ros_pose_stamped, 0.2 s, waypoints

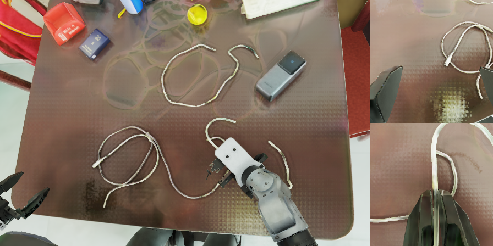R 255 -157 55, 40 54 -74, 74 -67 -8, 5. L 153 282 163, 76 -30 -58, -35 -94 4, 82. Camera 179 -209 727, 23 23 -95, 9 -97 -22
right_pose: {position: {x: 0.2551, y: -0.1573, z: 0.0552}, orientation: {x: -0.858, y: -0.365, z: -0.313, w: 0.181}}
right_gripper: {position: 0.0045}
left_pose: {position: {x: 0.1532, y: 0.2820, z: 0.1626}, orientation: {x: 0.876, y: -0.148, z: 0.449, w: 0.098}}
left_gripper: {position: 0.0818}

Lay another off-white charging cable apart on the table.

right_pose: {position: {x: 0.2647, y: -0.2247, z: 0.0556}, orientation: {x: -0.902, y: -0.251, z: -0.332, w: 0.115}}
right_gripper: {position: 0.0000}
left_pose: {position: {x: 0.1532, y: 0.2822, z: 0.1627}, orientation: {x: 0.876, y: -0.149, z: 0.448, w: 0.097}}
